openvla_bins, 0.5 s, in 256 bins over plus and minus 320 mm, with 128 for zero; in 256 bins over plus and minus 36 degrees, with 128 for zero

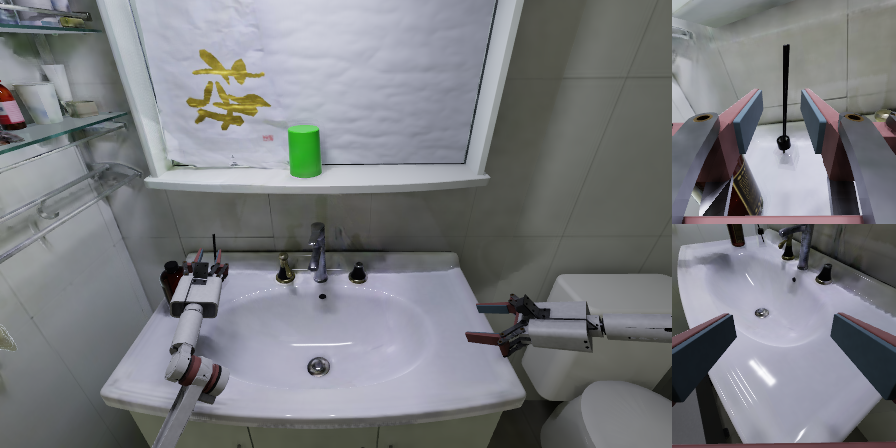R 277 198 648, -73 17 67, 54 -45 71, 78. L -311 77 790, -17 -49 86, 97 9 24, 35. Base. Head 0 30. Camera 643, -1 -87 -50

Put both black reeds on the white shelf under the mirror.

128 128 128 128 128 128 254 127 121 137 128 127 130 118 128 128 128 128 128
